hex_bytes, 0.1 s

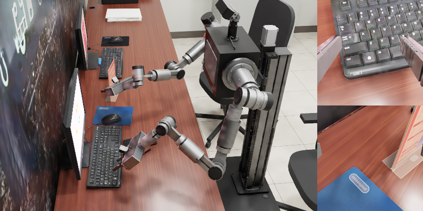R -277 1113 1806, -59 48 65, 73 -4 68, 89. L -184 1162 1237, -64 75 15, 20 -4 98, 53. Camera 1272, 0 56 83, 100 0 0

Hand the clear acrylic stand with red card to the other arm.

8A88A07C172480D8950958008008008008008006E2
